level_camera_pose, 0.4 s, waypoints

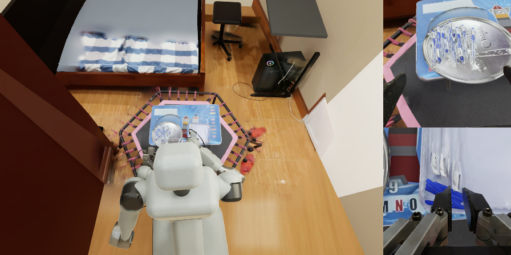R 7 1496 698, 4 86 51, 100 1 -9, 16. L -280 1392 584, 5 57 82, 100 1 -7, 100. Camera 1535, 0 88 47, 100 0 0
R502874425504586551600501491016 L430848396505557582600501493100

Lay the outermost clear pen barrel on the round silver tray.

R503881430504586551600500492016
